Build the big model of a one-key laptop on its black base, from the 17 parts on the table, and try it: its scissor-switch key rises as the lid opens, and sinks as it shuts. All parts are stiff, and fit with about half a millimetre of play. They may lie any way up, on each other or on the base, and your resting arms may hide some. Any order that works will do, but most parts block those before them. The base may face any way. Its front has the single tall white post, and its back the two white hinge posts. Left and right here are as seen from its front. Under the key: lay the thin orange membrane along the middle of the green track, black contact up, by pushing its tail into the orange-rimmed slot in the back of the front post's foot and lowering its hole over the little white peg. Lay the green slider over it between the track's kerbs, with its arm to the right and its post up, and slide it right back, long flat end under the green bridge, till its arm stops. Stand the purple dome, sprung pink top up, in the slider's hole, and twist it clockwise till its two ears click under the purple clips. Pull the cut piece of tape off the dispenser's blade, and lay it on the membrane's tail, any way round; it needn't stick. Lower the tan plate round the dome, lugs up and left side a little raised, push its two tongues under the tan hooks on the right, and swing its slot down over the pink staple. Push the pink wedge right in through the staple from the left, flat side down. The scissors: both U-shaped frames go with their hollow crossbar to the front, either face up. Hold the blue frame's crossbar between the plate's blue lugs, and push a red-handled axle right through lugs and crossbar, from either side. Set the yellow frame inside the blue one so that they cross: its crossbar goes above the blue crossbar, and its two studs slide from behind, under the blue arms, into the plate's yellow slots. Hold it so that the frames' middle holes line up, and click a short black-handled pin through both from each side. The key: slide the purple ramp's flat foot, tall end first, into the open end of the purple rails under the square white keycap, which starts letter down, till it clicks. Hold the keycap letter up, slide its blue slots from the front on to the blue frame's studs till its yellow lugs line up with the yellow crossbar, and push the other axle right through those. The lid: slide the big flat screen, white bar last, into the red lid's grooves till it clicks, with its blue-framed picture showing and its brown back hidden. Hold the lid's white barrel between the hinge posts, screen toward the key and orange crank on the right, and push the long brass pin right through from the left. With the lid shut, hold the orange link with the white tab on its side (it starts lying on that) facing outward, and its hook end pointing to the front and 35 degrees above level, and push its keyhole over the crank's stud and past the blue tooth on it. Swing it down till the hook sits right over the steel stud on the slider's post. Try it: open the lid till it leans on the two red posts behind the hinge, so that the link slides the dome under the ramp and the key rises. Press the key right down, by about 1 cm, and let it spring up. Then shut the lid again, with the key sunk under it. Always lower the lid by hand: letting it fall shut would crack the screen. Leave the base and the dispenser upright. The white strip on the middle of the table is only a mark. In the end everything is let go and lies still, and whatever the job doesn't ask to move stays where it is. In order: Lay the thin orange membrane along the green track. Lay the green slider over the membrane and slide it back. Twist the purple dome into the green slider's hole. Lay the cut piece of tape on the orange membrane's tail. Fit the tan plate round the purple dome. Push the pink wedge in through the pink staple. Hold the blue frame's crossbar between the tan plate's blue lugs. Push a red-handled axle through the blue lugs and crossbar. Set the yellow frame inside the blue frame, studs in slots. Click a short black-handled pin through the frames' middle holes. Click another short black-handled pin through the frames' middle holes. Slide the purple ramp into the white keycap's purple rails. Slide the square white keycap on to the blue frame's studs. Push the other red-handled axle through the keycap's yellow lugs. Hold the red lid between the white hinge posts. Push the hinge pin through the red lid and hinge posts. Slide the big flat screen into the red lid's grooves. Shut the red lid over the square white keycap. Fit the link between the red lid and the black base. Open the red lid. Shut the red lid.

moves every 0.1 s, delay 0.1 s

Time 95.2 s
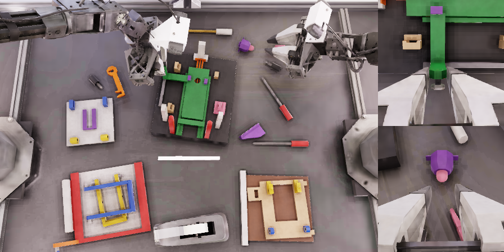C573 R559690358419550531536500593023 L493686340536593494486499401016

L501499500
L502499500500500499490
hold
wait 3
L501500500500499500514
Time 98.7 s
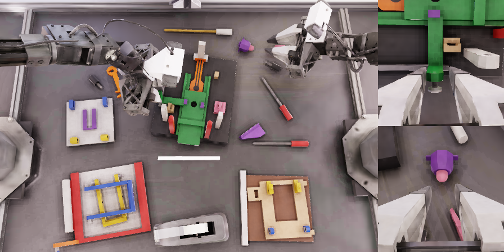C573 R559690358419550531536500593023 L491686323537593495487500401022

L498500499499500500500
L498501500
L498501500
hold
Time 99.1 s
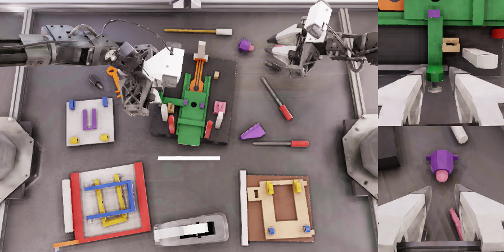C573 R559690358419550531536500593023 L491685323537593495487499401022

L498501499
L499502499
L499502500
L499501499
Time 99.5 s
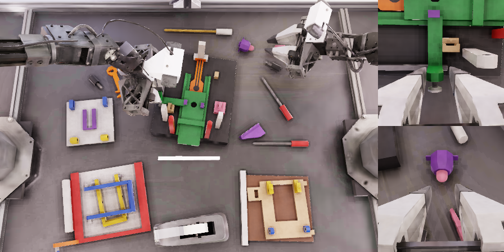C573 R559690358419550531536500593023 L491685323537593495487499401022

L498502499
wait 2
R493504503501501500521
R486508506501501501521 L499502498
R478513507501500502512 L498502499
R475515506
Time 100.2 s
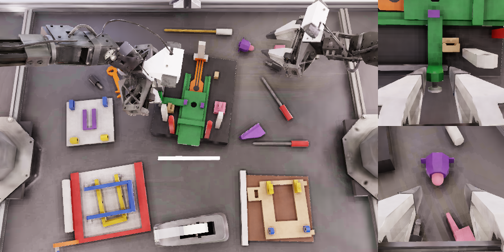C573 R556692361420549533538500592043 L491686323537593495487499401022

R477513503500500502500
R481511502
R484509503
R486508502
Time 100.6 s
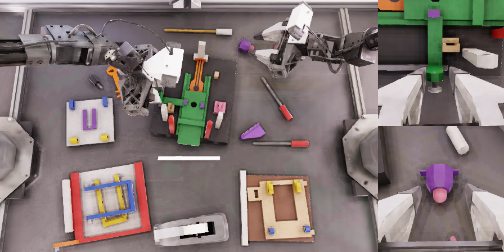C573 R550696363419548534539500592043 L491686323537593495487499401022

R489504501
R490504500
R490504501
R490505502
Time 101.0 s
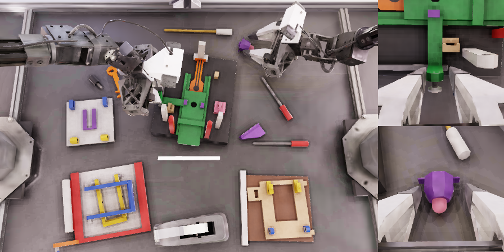C573 R547698364419548534539501592043 L491686323537593495487499401022

R490504501
R494503499
R496502498
R497501498
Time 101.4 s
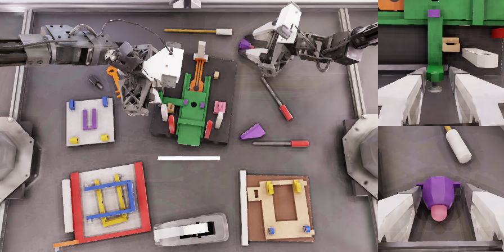C573 R546699365419548534539501592043 L491686323537593495487499401022

R498500497
R498499497
R498500497
R497500497
R498499497
R498500497
R498500497
R498499497
R498500497
R498500497
R498500497
R498500497
R498500497
R498500497
R498500497
R499500498
hold
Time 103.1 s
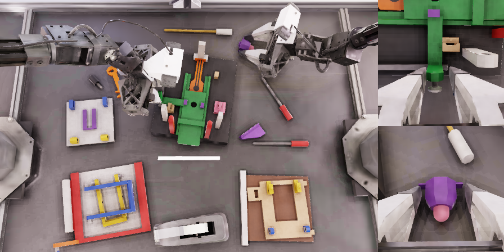C573 R545699364419548534539500592043 L491686323537593495487499401022

hold
R499500499500499500472
R499500499500499500472
R500500499500500500483
R500500499500500500488
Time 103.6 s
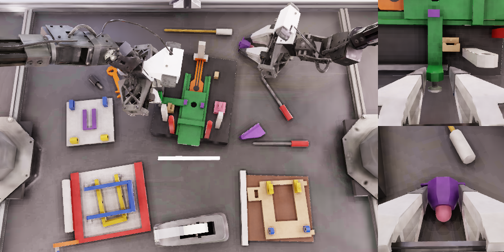C573 R545699364419548533538500592027 L491686323537593495487499401022

R500500500500500500488
R500501499499500500488
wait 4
R500491498 L497491502
R499482497500499500490 L493482504
R498471494502500497490 L490469496501499500500
R497466493503501495490 L491459490
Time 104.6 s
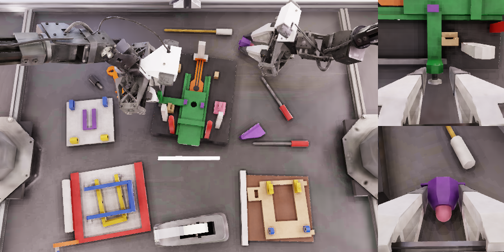C573 R545694364419548533538500592027 L488681323536593494488499401022

R494469490503503493490 L495460479
R493475491503505492490 L500466472501499499500
R493480491502506491490 L503469470501498499500
R496488490499508488490 L505477466501497498500
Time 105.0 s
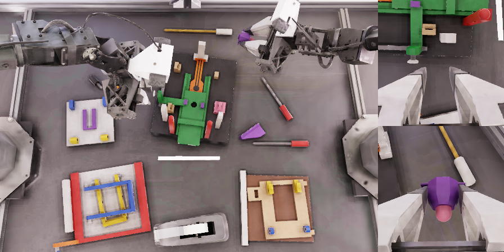C573 R542685360425555538542493591027 L485670314535594495490499401022

R498494488497509486490 L506484463501496497500
R499496491496509488490 L505491467501496498500
R493493493497507490490 L503496466501497499500
R488490494497507492490 L503498465501497499500
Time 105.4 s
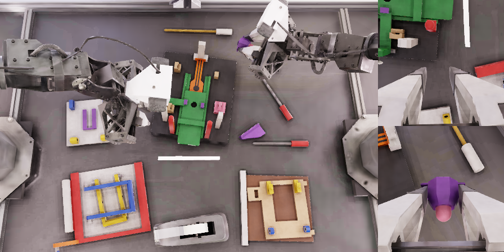C573 R542684355439568542548490587027 L486666302536593497496499400022

R485488492497506492490 L504498462500497498500
R483489490496506492490 L505498459500498498500
R482491488495506492490 L506498459501497497500
R481493486495506491490 L505497459501498498500
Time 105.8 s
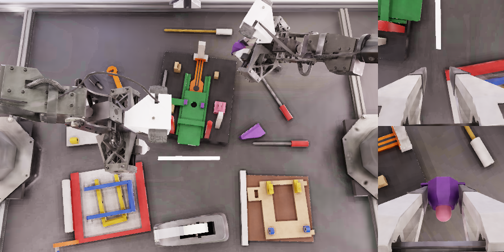C573 R537682351450576541553489584027 L486666288537593499501498400022

R482495487494506491490 L505498459501498498500
R482496488493505491490 L504498460501497498500
R482495489493505492490 L506498459501497498500
R488495494496504495490 L507497472
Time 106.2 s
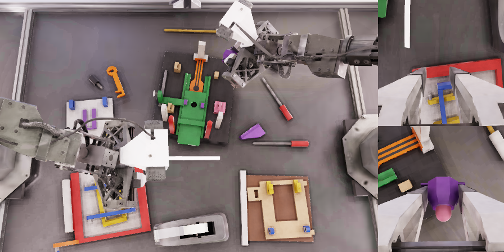C573 R532682346462585537558490581027 L485667273537593501506499400022

R489497492495504494490 L508498472501499499500
R487497491493505493490 L509496469501497498500
R485497488492506491490 L508497460501497498500
R484496487491506490490 L507502456501498498500
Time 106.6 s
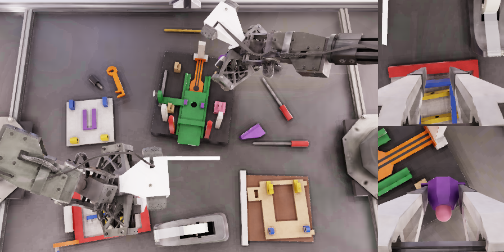C573 R529682342472591532562492578027 L485667263537593503510499400022

R484496486490506490490 L507506458501498498500
R486496488491506492490 L508507465
R486496487490506490490 L508507471500499498500
R484496485488507488490 L509507476500498498500
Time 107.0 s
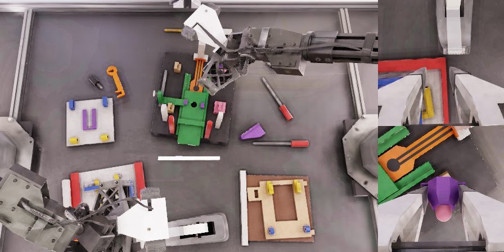C573 R525682337486597521566493575027 L485670250537593504512500401022

R482495482486507487490 L508504485
R482495481485507487490 L508500493
R484495485484507488490 L508497497
R488495488483507487490 L508497498
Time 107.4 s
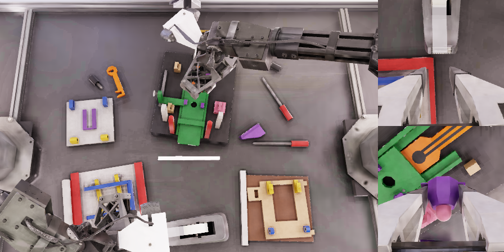C573 R520682330504600503571495570027 L485672247537593505514500401022

R488495490484506488490 L507497498
R489495490484505488490 L507497499
R489498490486503490490 L507498499
R489499489489501492490 L508497498
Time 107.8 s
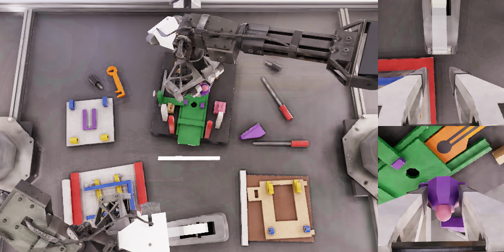C573 R516683325519597483574497567027 L486672247538593505514500401022

R489499491492500494490 L507496498
R490498492493499495490 L506497499
R493497493495499497490 L505498499
R493495493495499498490 L505498499
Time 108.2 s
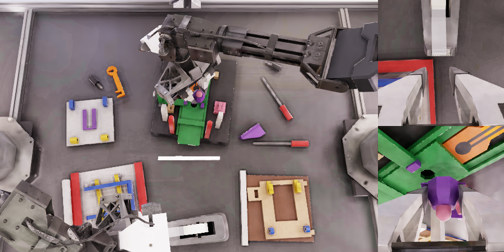C573 R513686322527593475574497567027 L486672247538592505513500401022

R494496494494499497490 L505497498
R494497494494499496490 L505498499
R494497495494499496490 L504499500
R496495497496499498490 L504498499
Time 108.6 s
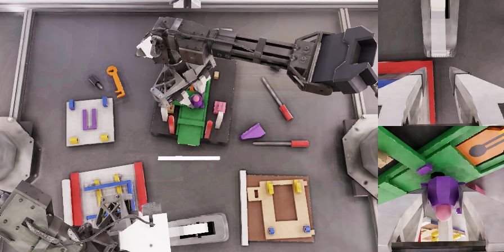C573 R512687320532589468573498568027 L486671247538592505513500401022

R498493501 L503498500
R498493502 L504499500
R498493501 L503499500
R499492501 L503499500
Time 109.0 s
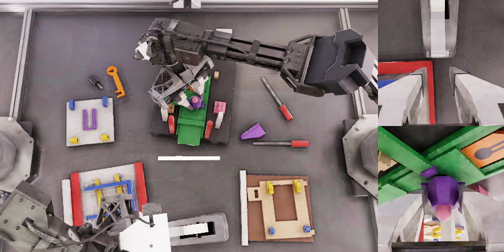C573 R511687320533588467573498568027 L487671247538592505513499401022

R499492502 L503499500
R498491501 L503499499
R499492502 L503499499
R499492502 L503499501
R498491501 L502499500
R498492501 L502499500
R499492502 L503499500
R499491502 L502499500
R498491502 L502500500
R498491502 L503499500
R499491502 L502499500
R498492501 L502499500
R499492501 L503498500
R498491501 L502499500
R498492501 L502499500
R498492501
R499492502
R499492502 L502500500
R499493501 L502499500
R499493502
R499493501
R498493502
R499493504498500502490
R501498504
R503503503498500500490
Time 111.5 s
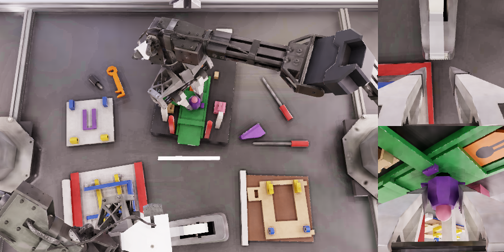C573 R511687320532588466573500569027 L487671246539592504513499401022

R503503503
R503504503
R503504503
R503505502
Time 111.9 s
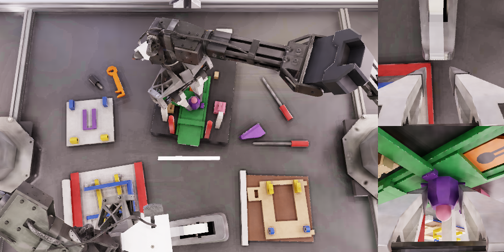C573 R511689320532588466573500569027 L487671246539592505513499401022

R503505503
R503505502
R503505502
R502503502501500499490
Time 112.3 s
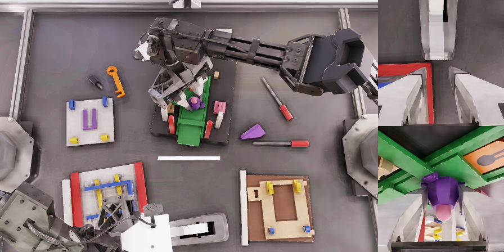C573 R511689320532588465573501568028 L487671247539592505514499401022

R501503500
R501502500
R501502500
R501502501
R501502500
R502503500
R501502501
R502503500
R501502500 L499502500
R502503500
R502503500
R501502500
R502503500
R501503500
R502502500500506499490
R501500502500514500490
R502501502499519500490
R501501501499521500490
R501501501499522500490
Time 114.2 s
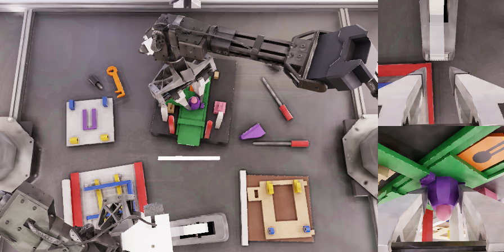C573 R511689320525588459585500553028 L488671247539592505514499401022

R502501501500522500490
R502501501500522500490
R502501502500522500490
R502501501499522499490
